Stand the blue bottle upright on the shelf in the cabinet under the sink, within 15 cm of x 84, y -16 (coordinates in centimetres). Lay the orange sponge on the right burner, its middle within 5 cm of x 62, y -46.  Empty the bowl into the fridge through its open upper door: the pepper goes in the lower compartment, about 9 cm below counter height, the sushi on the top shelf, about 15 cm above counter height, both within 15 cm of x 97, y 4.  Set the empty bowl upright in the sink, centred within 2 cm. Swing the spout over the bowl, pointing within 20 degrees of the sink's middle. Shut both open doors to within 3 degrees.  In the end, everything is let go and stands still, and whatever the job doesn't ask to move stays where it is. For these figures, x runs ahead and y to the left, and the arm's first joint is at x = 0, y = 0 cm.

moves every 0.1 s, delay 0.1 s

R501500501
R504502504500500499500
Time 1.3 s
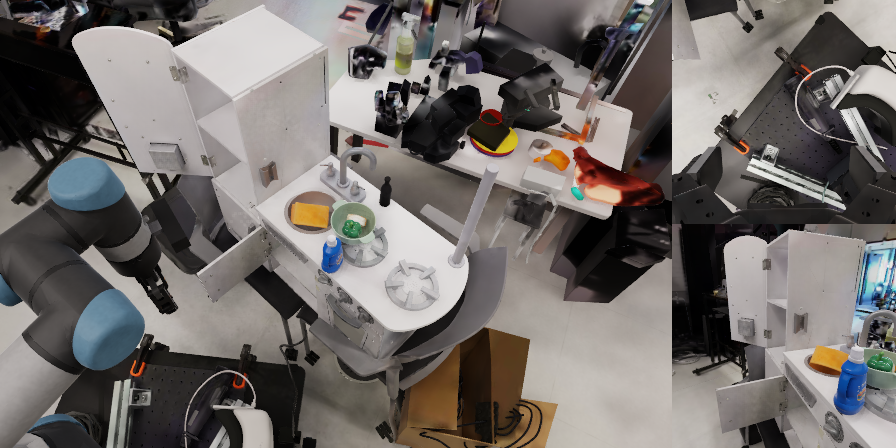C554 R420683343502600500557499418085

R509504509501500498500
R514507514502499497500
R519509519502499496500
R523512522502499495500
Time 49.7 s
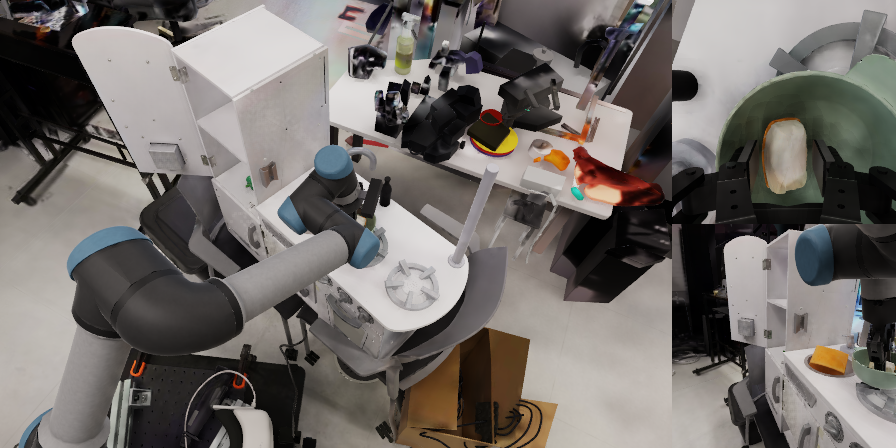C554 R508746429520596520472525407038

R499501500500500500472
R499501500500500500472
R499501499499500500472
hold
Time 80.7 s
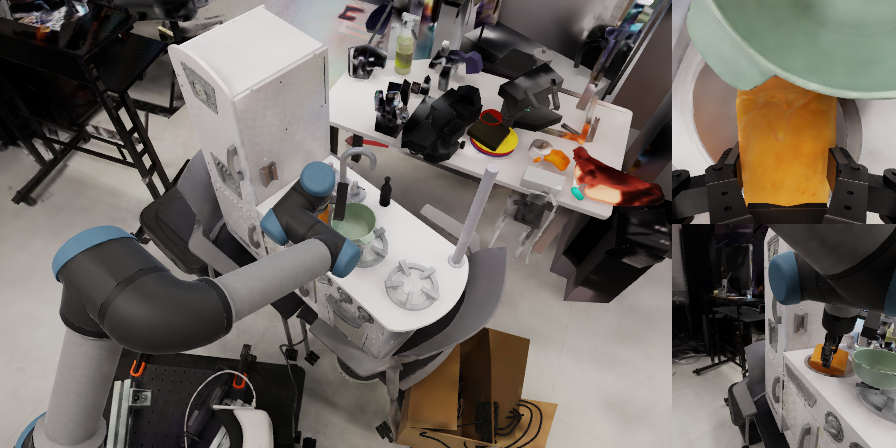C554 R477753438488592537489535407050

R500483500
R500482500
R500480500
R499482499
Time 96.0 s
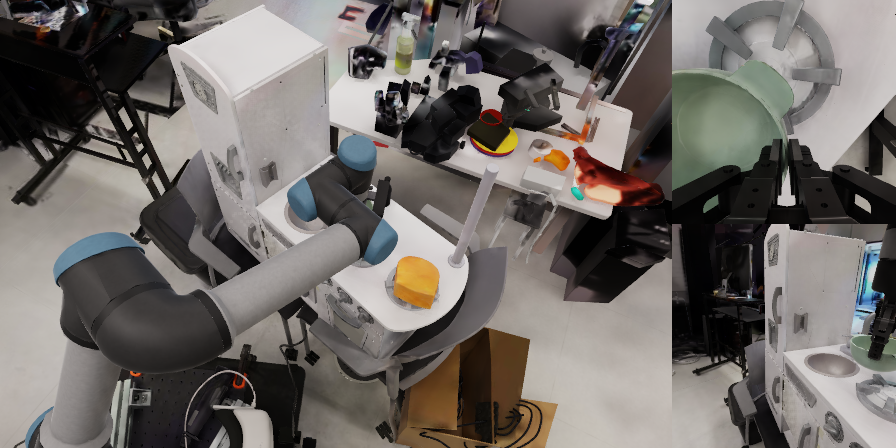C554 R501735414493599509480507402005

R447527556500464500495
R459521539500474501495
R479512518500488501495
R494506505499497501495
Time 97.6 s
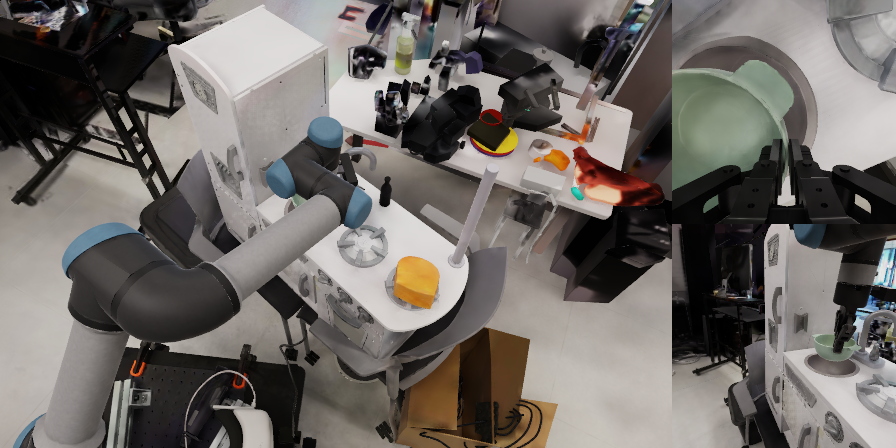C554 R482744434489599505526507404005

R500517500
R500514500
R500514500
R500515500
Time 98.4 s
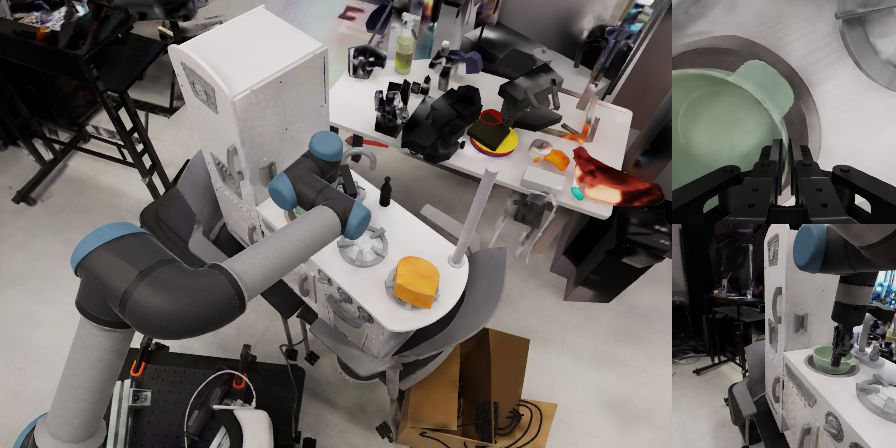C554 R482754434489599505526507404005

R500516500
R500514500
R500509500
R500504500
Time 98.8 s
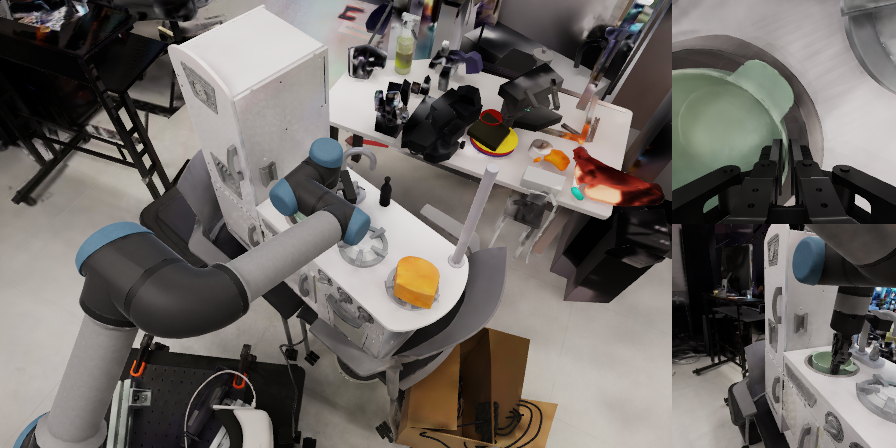C554 R482759434489599505526507404005

R500501501501500500514
R500500502501500500512
R500500502500500500512
hold
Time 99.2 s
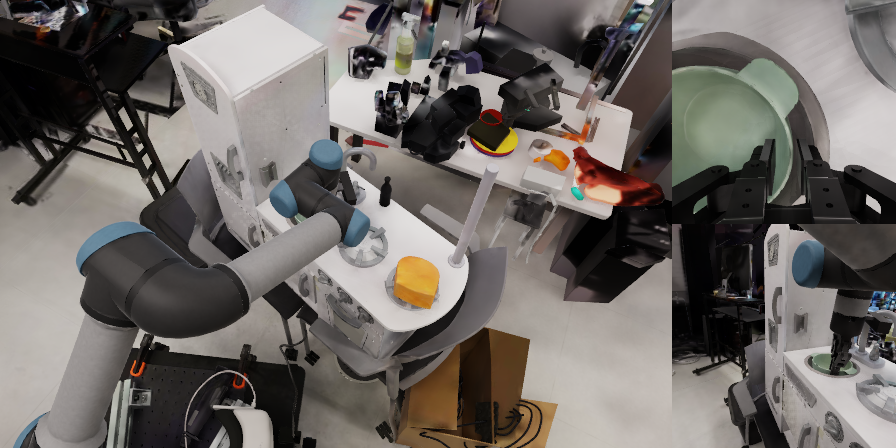C554 R482760434489599505526508404017

R501493500
R502487499
R502482499
R503484500
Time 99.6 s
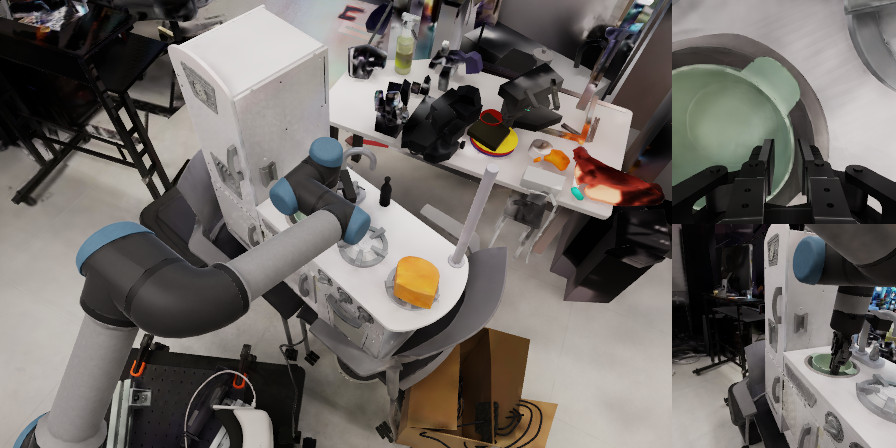C554 R481758434489599504526507404017

R503483500
R504481500
R504478499
R504481500
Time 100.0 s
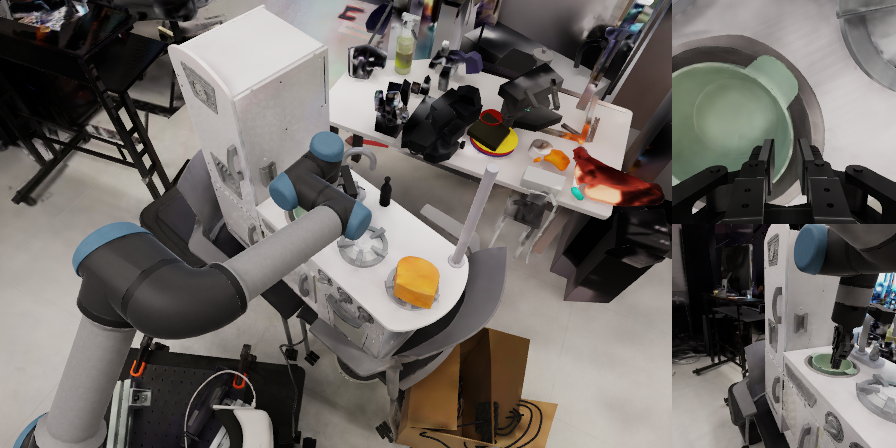C554 R482754434489599504526507404017

R503488500
R502493500
R502494500
R502494500
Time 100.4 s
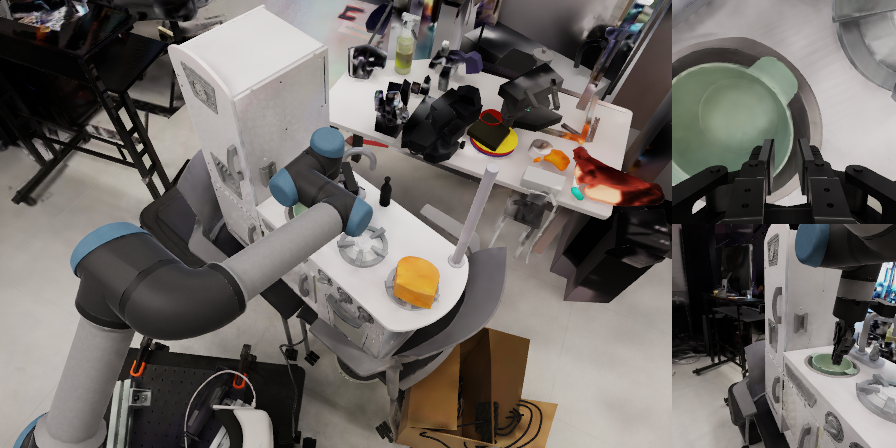C554 R482751434489599504526507404017

R502494500
R501496500
R501498500
hold
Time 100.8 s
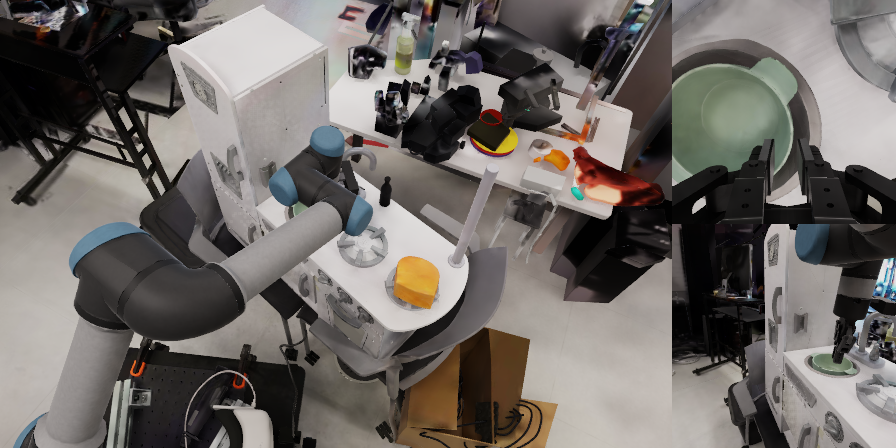C554 R482750434489599505526507404017

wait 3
R508490512504496496500
R525464543514488488500
R542429577525478476500
R547402595531473469500
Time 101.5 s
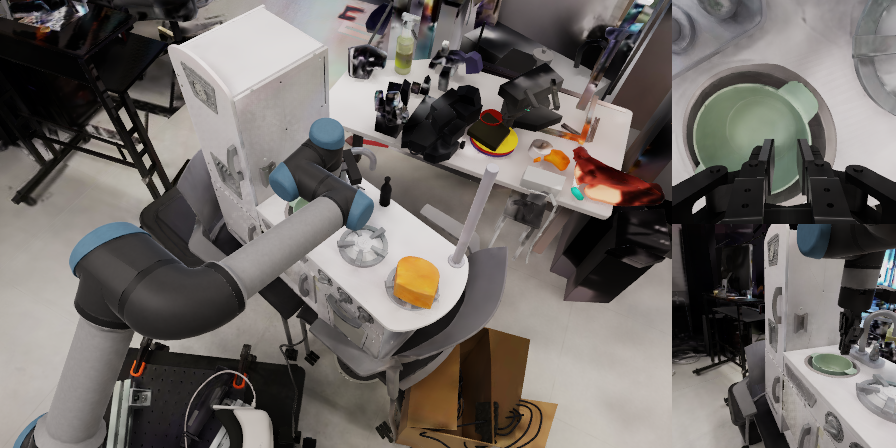C554 R486745439494599510531512406017

R538397585529475467500
R523423558520482476500
R508465527509492488500
R501495508502498498500
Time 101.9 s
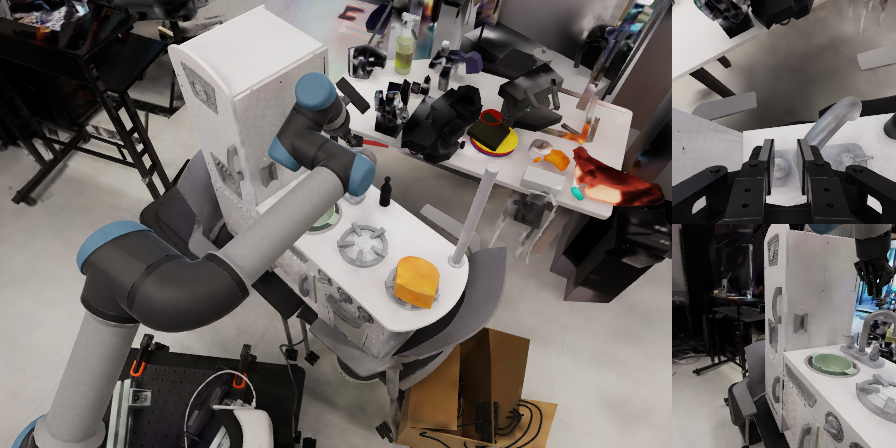C554 R501708470522585548566524428017

R498506501
R499506501
R499506501
R499504501
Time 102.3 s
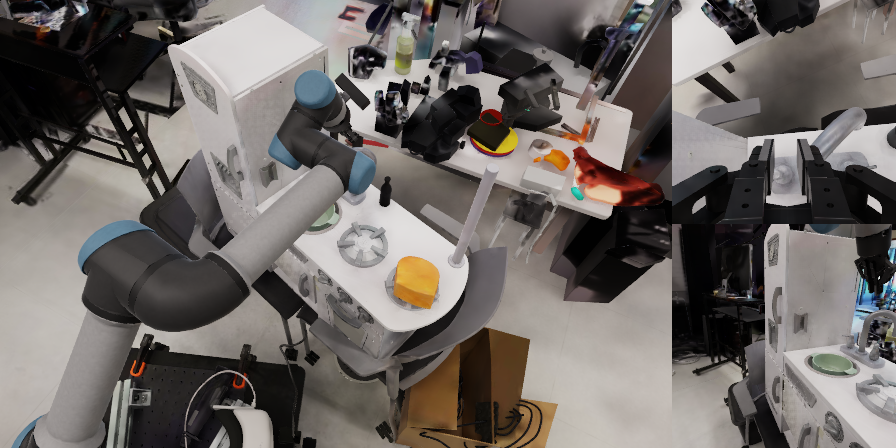C554 R501707470522584549566524429017

R499504501
R499503501
R500502501
hold
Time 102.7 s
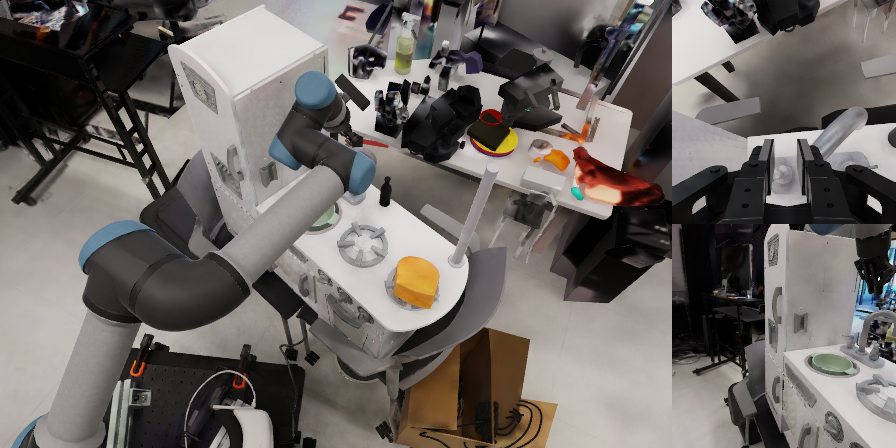C554 R501708471522584549566524429017

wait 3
R503504503498498499494
R506508507497497498494
R509510509496496498495
R507508508497497498500
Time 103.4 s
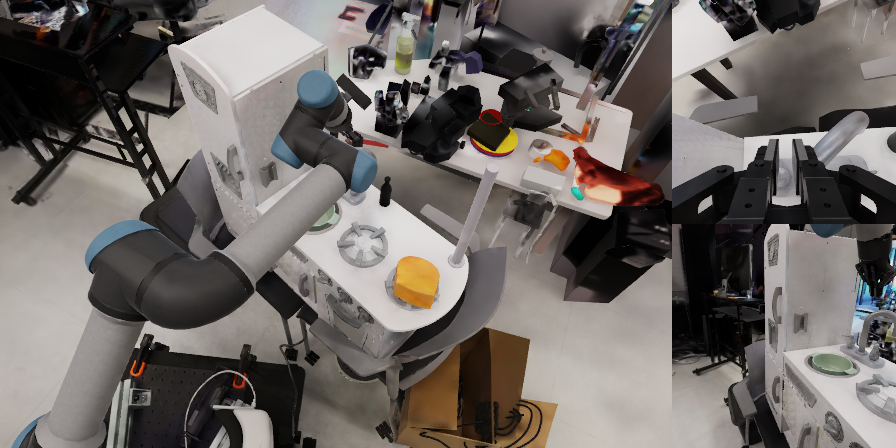C554 R502710472522585548568522430011

R507507508497496498494
R508508508497496498494
R510510509497496498495
R508508507497497499500
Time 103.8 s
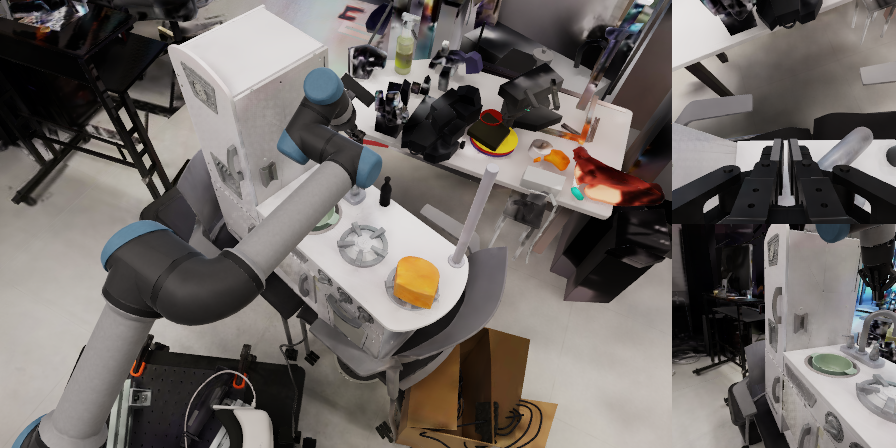C554 R504713475522586546572518433005

R508509507497497499495
R508510506497497499495
R509512507497497498500
R507509505498498498500
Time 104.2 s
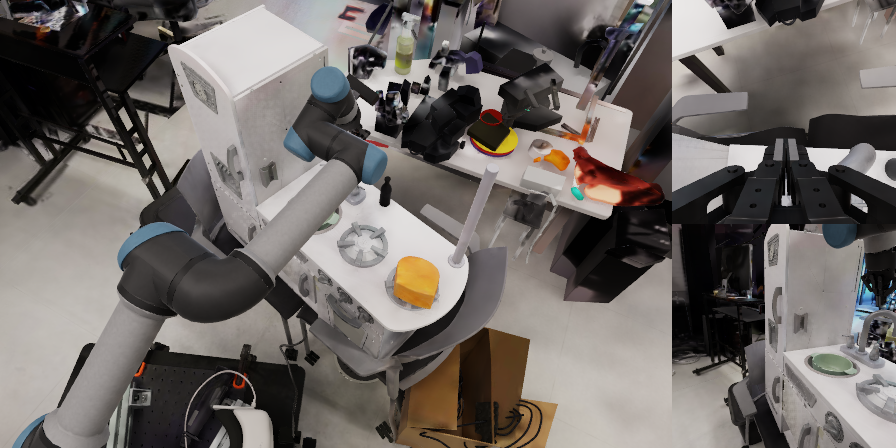C554 R507717478521588543575514435001

R507510502
R507512499
R508515498
R506511498
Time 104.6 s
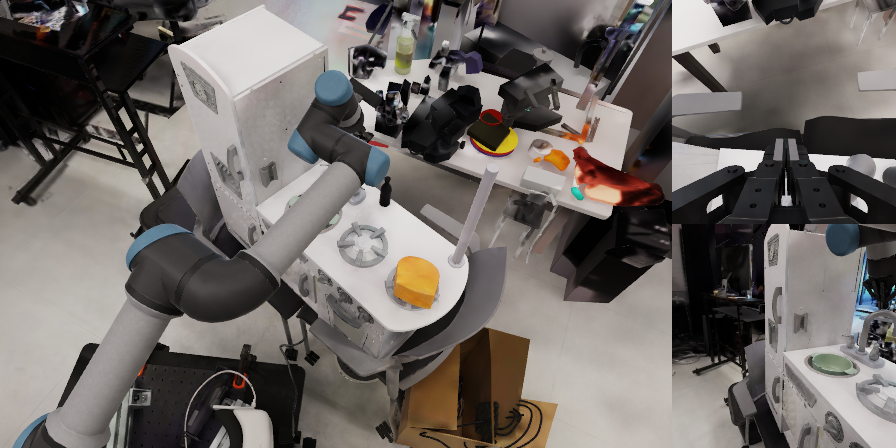C554 R509720479522588543576512436001

R506506493
R508502489
R510500485
R509497488
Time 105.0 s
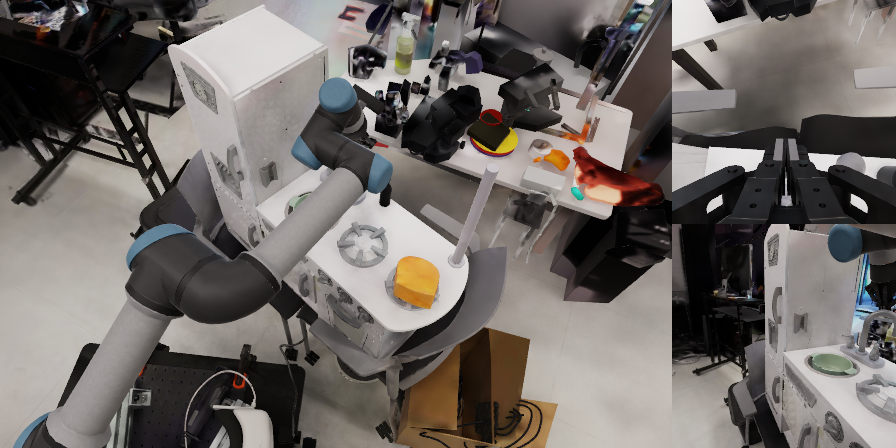C554 R511724477521588542576512436001

R507496487
R505496485
R505496482
R504495486
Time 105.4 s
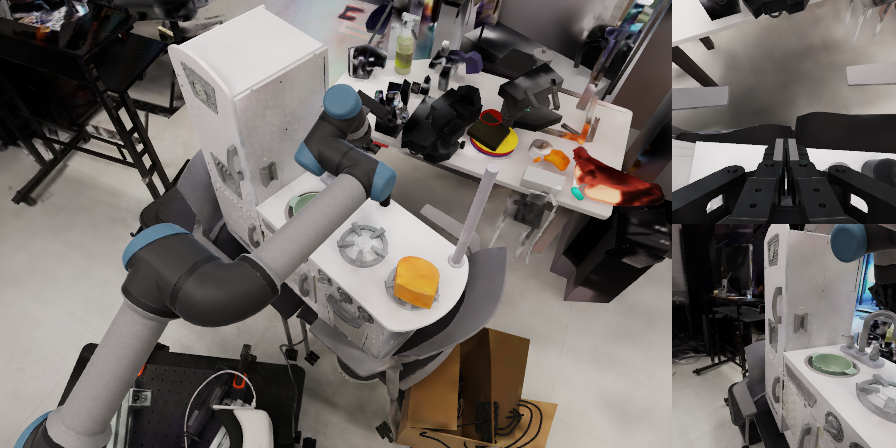C554 R513724473521588542576512436001

R503495486
R500495485
R499495482
R500495486
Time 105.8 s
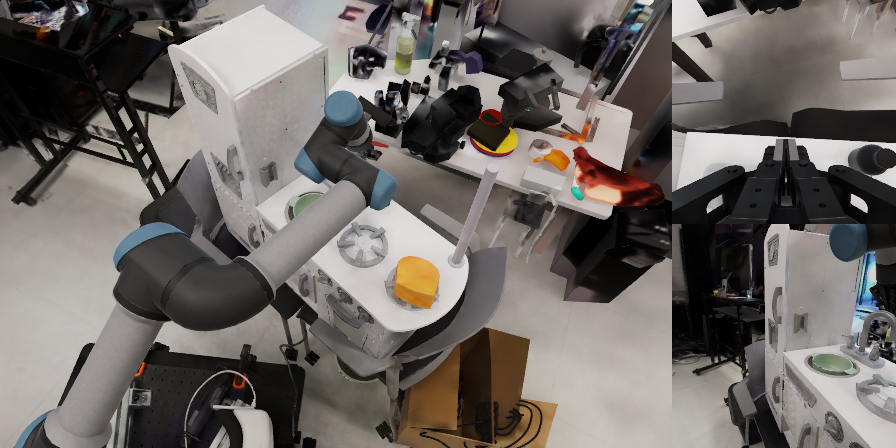C554 R514724467521588542576512436001

R498495486
R496496486
R494496483
R496496487
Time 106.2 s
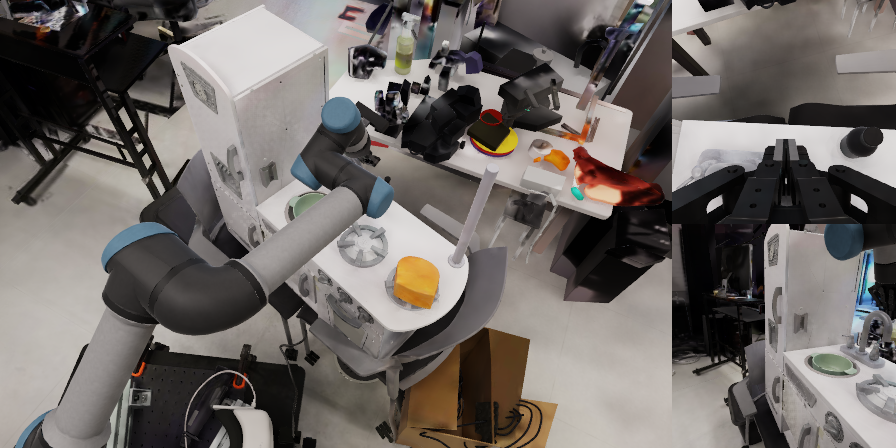C554 R513724463521588542576512436001

R494496488
R492496489
R489497487
R491497489
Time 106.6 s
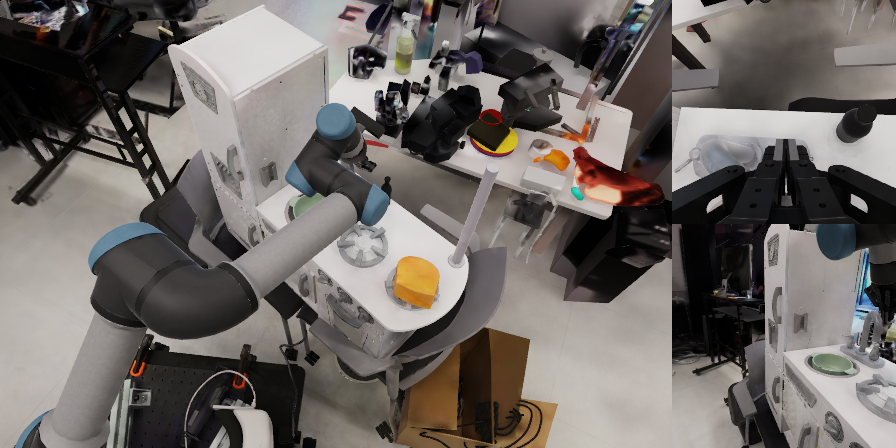C554 R510725458521588542576512436001

R490497491
R488497493
R486498492
R488498494
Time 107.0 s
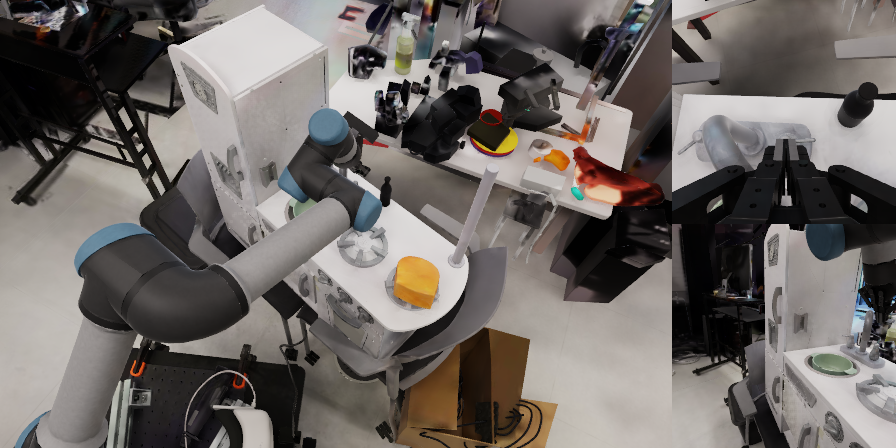C554 R506725455521588542576512436001

R487497495
R486496497
R483496497
R487496498
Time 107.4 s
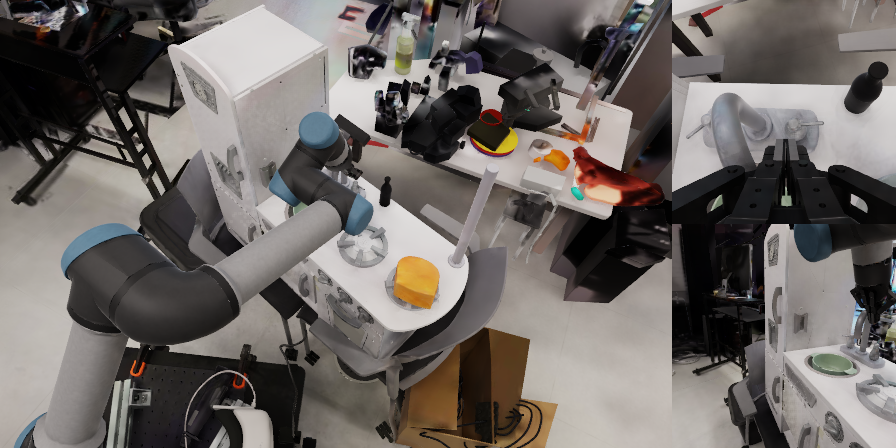C554 R501726453521588542576512436001

R486496500
R486495502
R483495503
R486495502
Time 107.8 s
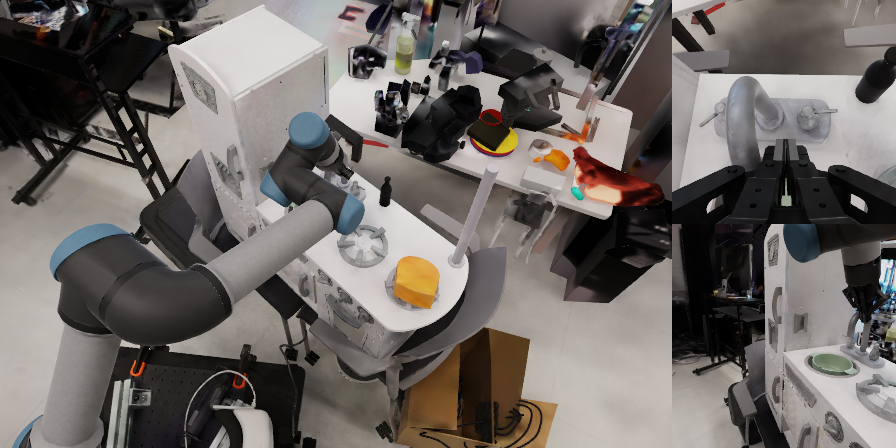C554 R497726453521588542576512436001

R493491498
R499485494
R501486494
R501486494
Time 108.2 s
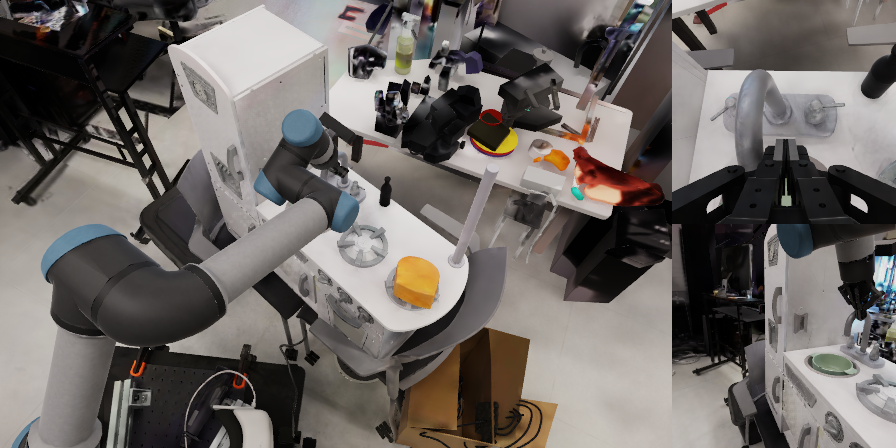C554 R493723453521588542576512436001

R502485493
R502486493
R501486492500500500514
R500486491500500500509
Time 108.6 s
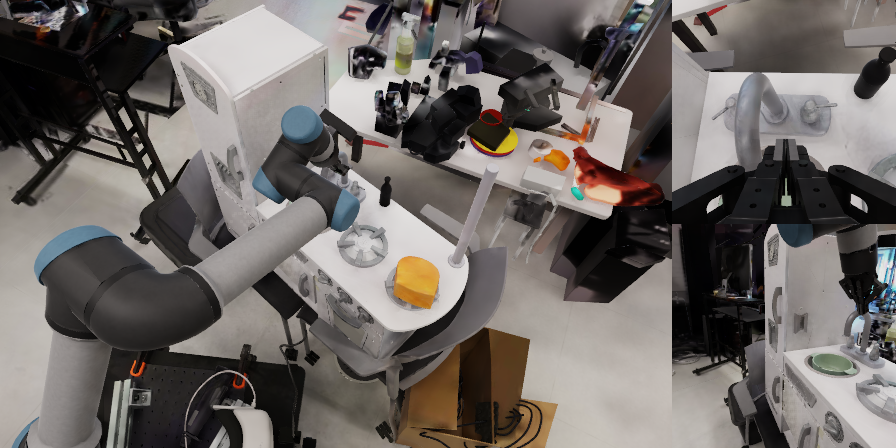C554 R494720451521588542576512436002

R500487492500500500508
R500488492500500499512
R499489491500500499515
R499487488500500500528
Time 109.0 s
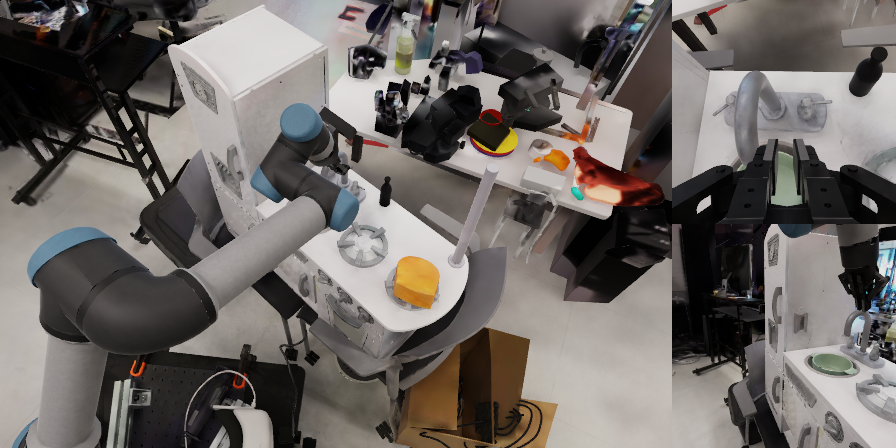C554 R494716448521588542576512436018

R498488489500500500517
R498488489501500500528
R498488489501500499517
R498487489500500500529
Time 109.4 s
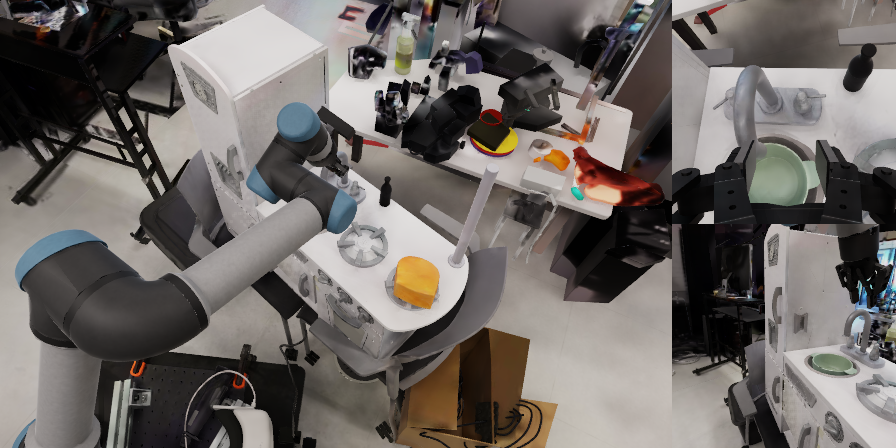C554 R493713445521588542576512436047

R498487489500500500517
R498487488500500500529
R497487488501500499517
R498490492500500499513
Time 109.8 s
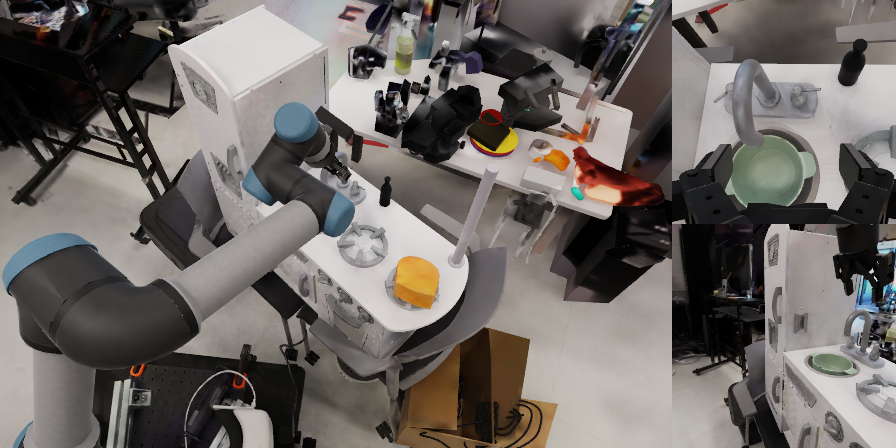C554 R492710441521588542576512436078

R499494495
R501496498
R501497499
R501496499
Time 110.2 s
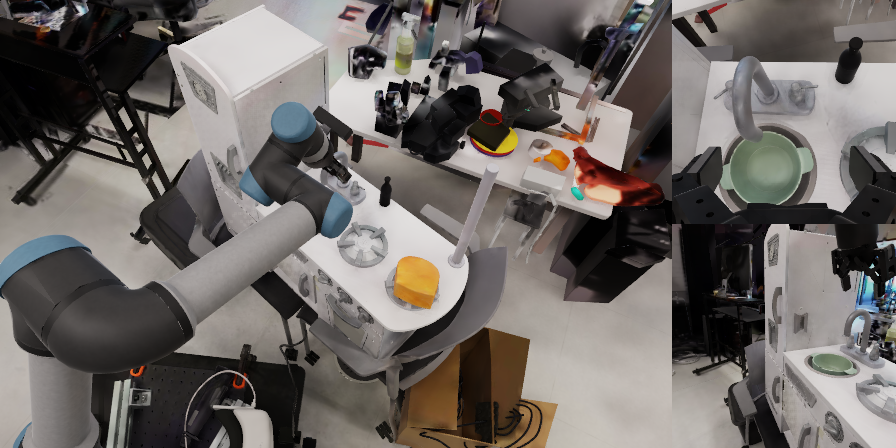C554 R491709440521588542576512436085

R501497499
R501497499
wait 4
R497498497501500499500
R489494488501501496500
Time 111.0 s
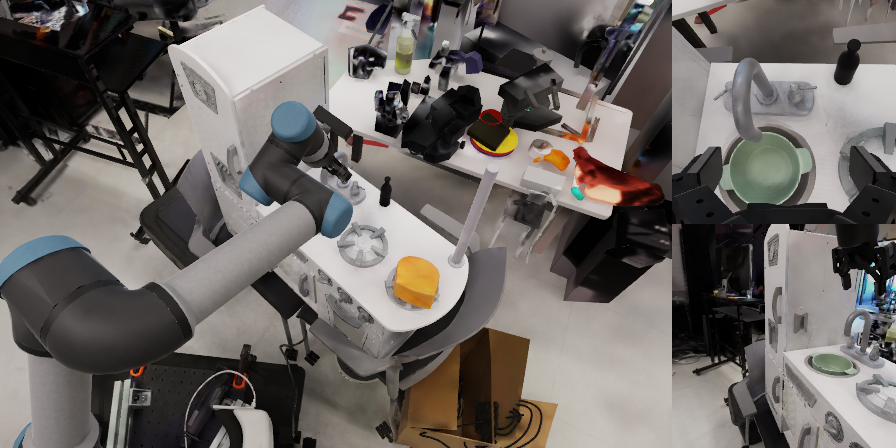C554 R491708440522588542576512436085

R477489475502503493500
R466485463502504490500
R459485454503504489500
R458487449504504488500
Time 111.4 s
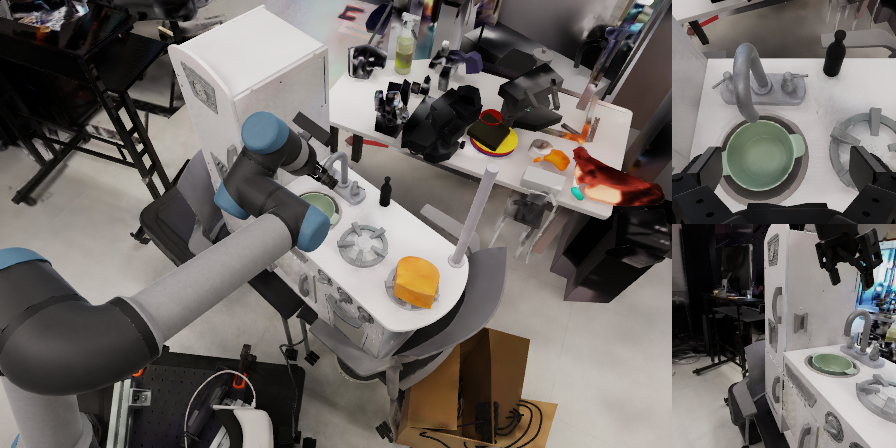C554 R483704430531585543575506434085

R460491449504505489500
R467494456504504491500
R477497471502503495500
R489499487
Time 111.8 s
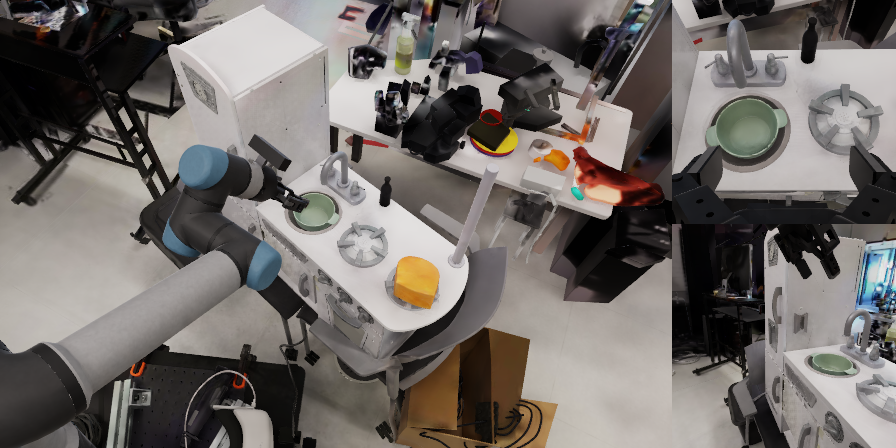C554 R471700412544577545571500430085

R496501497
R498502500
R498502500
R499502500
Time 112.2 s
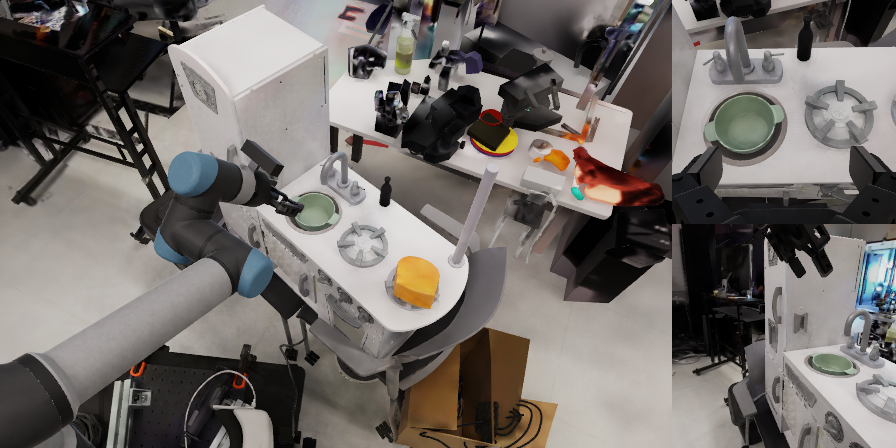C554 R469700410545577545571500429085

hold
hold
hold
hold
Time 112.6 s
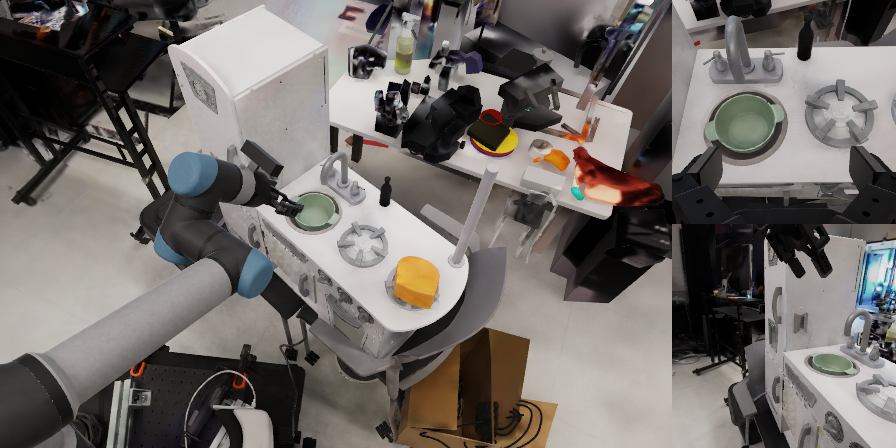C554 R469700410545577545571500429085

hold
hold
hold
hold
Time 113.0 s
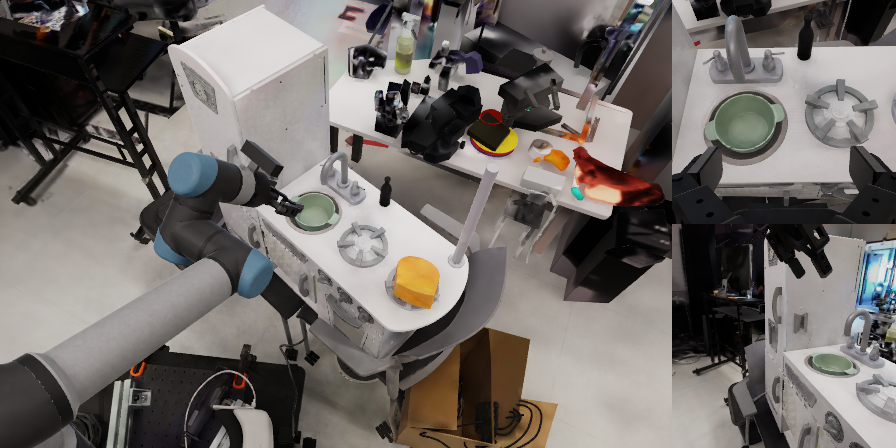C554 R469700410545577545571500429085

hold
hold
hold
hold
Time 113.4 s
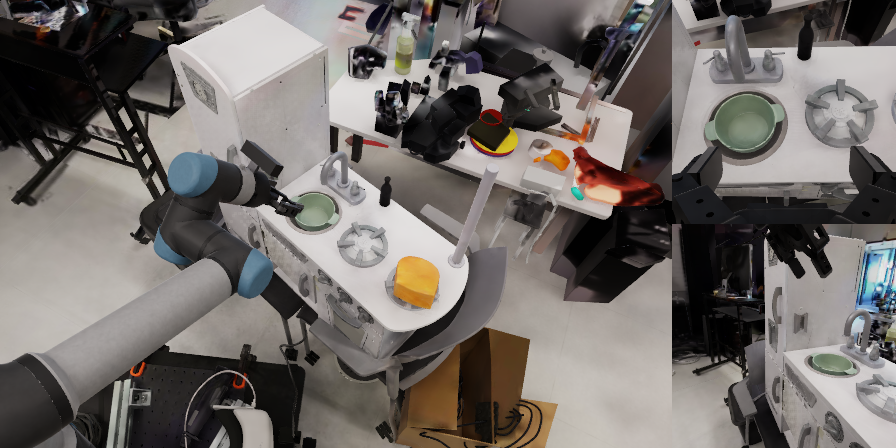C554 R469700410545577545571500429085

done
